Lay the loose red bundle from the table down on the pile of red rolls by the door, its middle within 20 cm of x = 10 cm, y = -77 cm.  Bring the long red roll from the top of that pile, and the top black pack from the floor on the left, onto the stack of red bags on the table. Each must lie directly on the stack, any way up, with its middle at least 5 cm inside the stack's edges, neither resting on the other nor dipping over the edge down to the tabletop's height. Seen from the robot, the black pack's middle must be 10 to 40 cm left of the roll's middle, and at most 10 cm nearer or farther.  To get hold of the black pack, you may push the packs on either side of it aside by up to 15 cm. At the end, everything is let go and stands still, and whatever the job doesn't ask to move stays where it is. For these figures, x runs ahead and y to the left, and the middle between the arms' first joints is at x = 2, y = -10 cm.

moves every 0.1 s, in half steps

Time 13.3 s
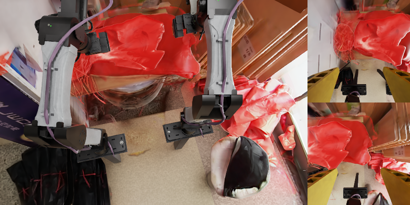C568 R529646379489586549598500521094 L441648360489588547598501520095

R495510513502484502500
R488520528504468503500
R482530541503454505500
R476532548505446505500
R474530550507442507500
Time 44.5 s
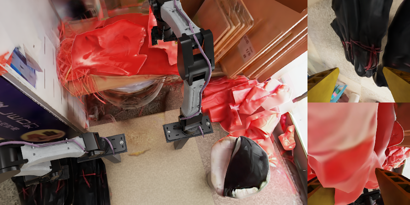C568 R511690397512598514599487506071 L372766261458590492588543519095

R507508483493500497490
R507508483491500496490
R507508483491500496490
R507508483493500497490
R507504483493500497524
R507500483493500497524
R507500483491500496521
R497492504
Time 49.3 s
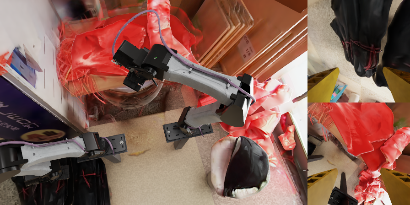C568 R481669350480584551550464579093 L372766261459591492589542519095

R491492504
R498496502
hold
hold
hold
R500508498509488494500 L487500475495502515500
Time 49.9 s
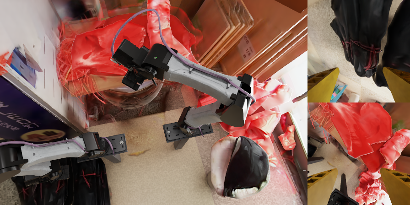C568 R480668351478583552551464579093 L372766261459591492589542519095

R499516496519478487500 L475502450488504530500
R499526494526468483500 L477520453490504533500
R501532496529466479500 L479538470493506527500
R500530500530464479500 L482548500504512519500
R496526501532464480500 L484554517513516515500
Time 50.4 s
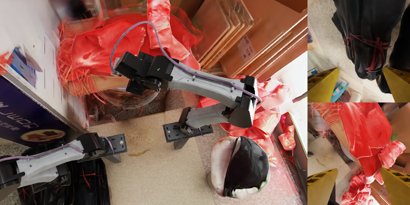C568 R480672349474576559530448580093 L371774254449585489584552517095

R496526501532462480500 L493556527524520511500
R493524503532462480500 L504560533533522508500
R493526503533462478500 L495556534531520506500
R492524500535462478500 L491556537528516503500
R492526500534462480500 L486552540522512500500
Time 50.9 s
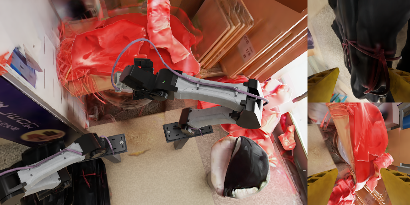C568 R479677348468568566504431573093 L368785255445584502583554517095

R492526500534462480500 L488550540520510500500
R488538512536466481500 L487544536516506499500
R482548521538466481500 L486536532515504499500
R475562534538472481500 L497522528513502498500
R469560545540476485500 L504512523510502500500
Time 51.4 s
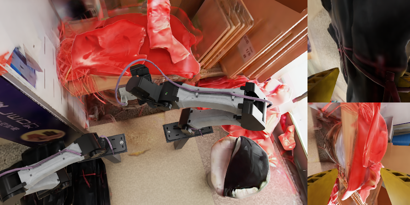C568 R478688350462559571479420555093 L365792257446584507584552516095

R463544552532484494500 L506506522510500500500
R461530556526488501500 L506506522510500502500
R459514553519490508500 L506506522510500500500
R460512547514492511500 L506506522510502502500
R463516542510492510500 L506506522510502502500
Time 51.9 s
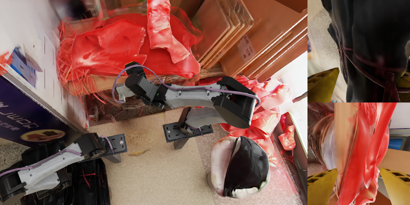C568 R473695359461552577473414544093 L365792257446584507584552516095

R466520540506492509500 L506506520508502502500
R477514526505494507500 L504504513
R486508511503494507500 L499502506
R491502502501494506500
R496506499499494504500
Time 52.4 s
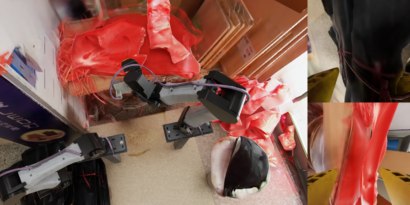C568 R469696365458547578476412540093 L365792260445583510583553517095

R500512498
R502514498
R504514499498498500460 L502500500500500498460
R502512498498498500460 L502500500500500498460
R502506498498500500460 L498498498500500500460
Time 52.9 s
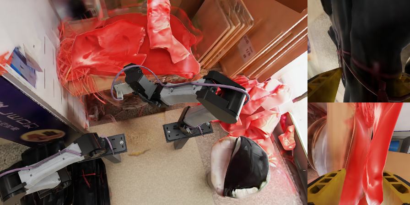C568 R469698364457548576475412541058 L365793260446583510584552518081

R500500500500500500460 L498496498498500500460
R500498500500500500460 L498496498498500500460
R500498500500500500460 L498496498498500502460
L498496498
R500480500 L503476496
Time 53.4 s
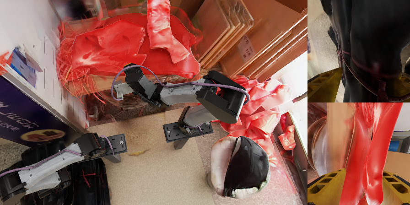C568 R469698364457548576475412541057 L366793260446583510584552518079

R500462500 L507456495
R502438498 L509438494
R502420498504502503490 L502424488
R505402495509502508490 L489410482495500503490
R508390491512502511490 L488402479496500501490
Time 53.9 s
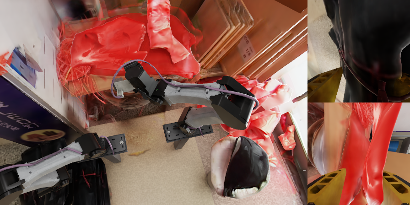C568 R471689363456549576474413541057 L370783261450586511586548518079

R512384490516504511490 L490396478493498493490
R512380488518504510490 L496398479491496486490
R509410494515504507490 L501418484493496484490
R506440499511504506490 L509444494495496483490
R505464505507506503490 L513466498499496484490
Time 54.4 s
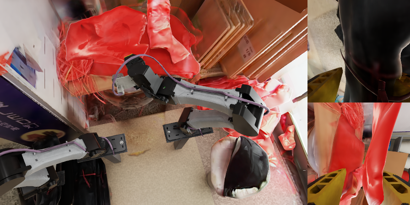C568 R472677361455544578476410537056 L370766258456590505589543517079

R501468504507504505490 L514476501501496486490
R499464506507504507490 L507474497500494492490
R497460506508504510490 L497470493499494496490
R497460506508504510490 L491466492
R497466504506504509490 L488464489496496499490
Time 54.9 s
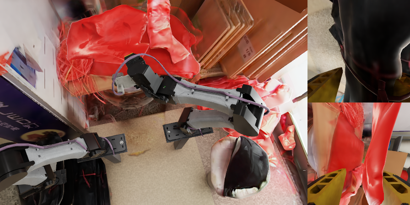C568 R473675361456542579477409536056 L374764259463593505592535518079

R498478502505502507490 L488468489
R498488502 L487476491
R496494501 L487482491
R496498499 L487484491
R496498499 L483482491499496506490
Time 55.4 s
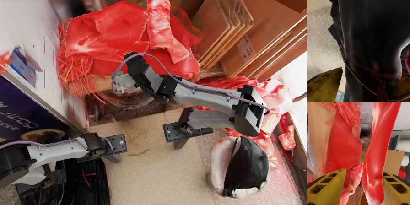C568 R473673362456540580479408534056 L374762259465594505593533518079

L484482489499498506490
L484482489499498506490
L485488491
L489492494
L493496495
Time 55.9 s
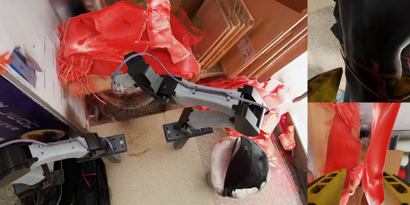C568 R472672362455540580479408534056 L373760258464593504592535518079

L494498497
L496498499
L496498501
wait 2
R517480495498516500490 L473470483498486500490
R534460492498530502490 L450442464494470499490
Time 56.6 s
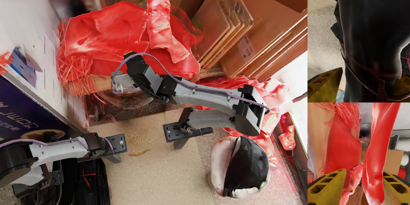C568 R472671361456539581481408534056 L371759258464593504591534521079

R555438490500544500490 L434408453490458500490
R578436495502556498490 L430390452487452502490
R592454498505556493490 L459398468493454497490
R598472501507554487490 L489416482498456491490
R598484501507548483490 L508432489500460490490
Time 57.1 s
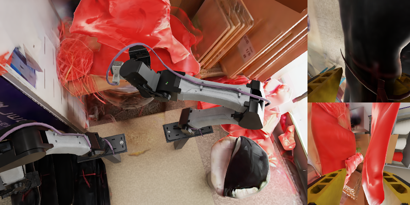C568 R480656359476535590496406535055 L357737251459591490582542540079

R600494501510546482490 L517432497500462492490
R601500503512544482490 L515422499497464495490
R605506504512542480490 L508410500496464501490
R612500501516542483490 L506402499495466507490
R618496501517542485490 L509402498494466511490
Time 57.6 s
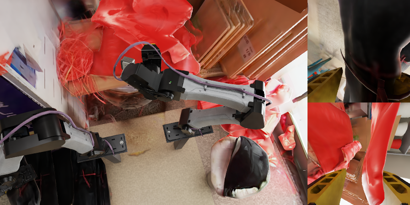C568 R493654359496531595501405531055 L360721254462591485573540556079

R622494499520542483490 L513406498493468513490
R625498498521542486490 L514408501493468513490
R627502496521542484490 L514406503493470515490
R624504493521540484490 L514404503493470517490
R622508491520540483490 L516402501492470521490
